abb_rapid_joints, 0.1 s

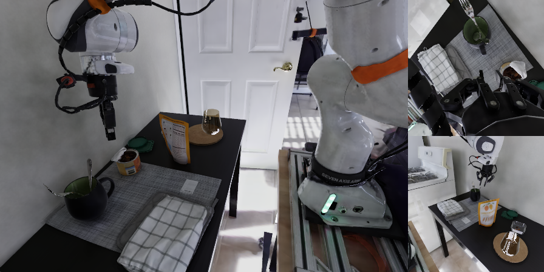R joints 41 28 -43 -102 37 115 114, 623 91 213, -6 26 -96, 74 -64 -22, 32. Camera 183 508 534, 28 -80 -54, -95 -31 -4
MoveAbsJ [41.0,27.5,-43.4,-102.4,36.6,114.6,113.6], vmax, fine, tool0;
g_MoveTo 32.0;

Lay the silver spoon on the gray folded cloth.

MoveAbsJ [38.5,27.8,-42.1,-104.2,48.0,116.3,122.4], vmax, fine, tool0;
g_MoveTo 32.2;
